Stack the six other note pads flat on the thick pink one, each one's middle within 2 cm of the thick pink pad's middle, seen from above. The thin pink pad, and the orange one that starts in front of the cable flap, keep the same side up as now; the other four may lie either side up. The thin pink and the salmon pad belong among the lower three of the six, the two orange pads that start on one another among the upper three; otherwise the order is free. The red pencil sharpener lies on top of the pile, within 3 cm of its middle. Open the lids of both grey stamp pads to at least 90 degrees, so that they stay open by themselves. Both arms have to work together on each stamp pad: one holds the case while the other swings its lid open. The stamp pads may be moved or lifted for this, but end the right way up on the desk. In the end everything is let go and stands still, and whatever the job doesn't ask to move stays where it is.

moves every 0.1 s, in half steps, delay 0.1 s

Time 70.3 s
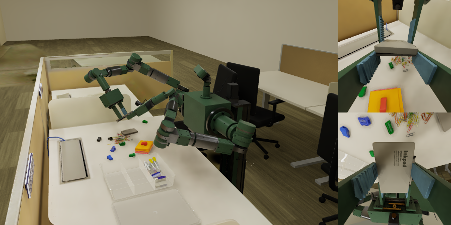C520 R435656657550583475535507593059e437601749 L444654654421556526531500595059e497631554 E482546

R491486509463528513490e487536643
R491486509457532515490
R491486511455532513490
R493486514457532513490
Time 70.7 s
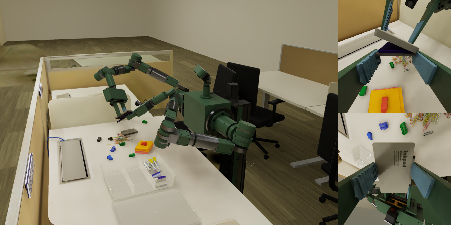C520 R433654658534575444550536578059e437606776 L444654653421556525531500595059e497631554 E482546

R495490512463528511490
R497490510469524510490e520540586
R497494508477518506514e514534559
R498496506484510505506
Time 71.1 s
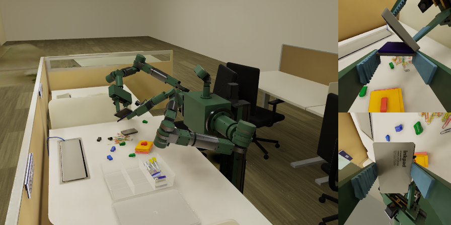C520 R432652660515560422559558556062e441612796 L444654654421556526531500595059e497631554 E482546

R498500502504496498500
R500504498521484489500
R506504496535472486500
R508506501545466485500
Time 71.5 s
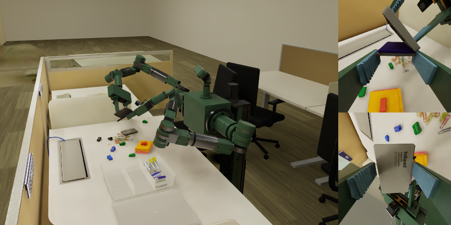C520 R432652661521564426559552562065e441612793 L444654654421556526531500595059e497631554 E482546

R509502509545468485500
R513502515541470487500
R509496519523482492500e484504447
R504492522506494498500e490516499
